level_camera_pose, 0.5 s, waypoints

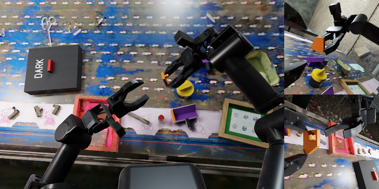R 43 817 305, -65 66 -37, -15 37 92, 59. L -52 800 266, 82 12 57, 18 87 -45, 82. Camera 1015, -8 95 29, 100 8 0
R511704326435566463485537592059 L487700317582512557518587455082

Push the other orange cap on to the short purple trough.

R504707325424556465494547588019 L487700316581512557519587455082
